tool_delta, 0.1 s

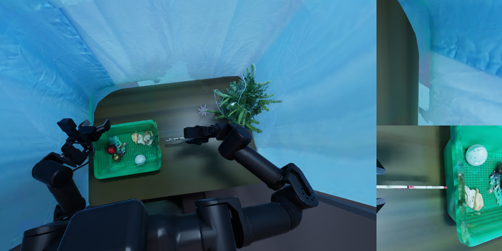R 1 825 84, -61 79 -6, -9 0 100, 27. L -435 771 169, 12 57 81, 98 -18 -2, 107. Camera 971, 0 98 18, 100 0 0

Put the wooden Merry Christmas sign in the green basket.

R503501513500501500494
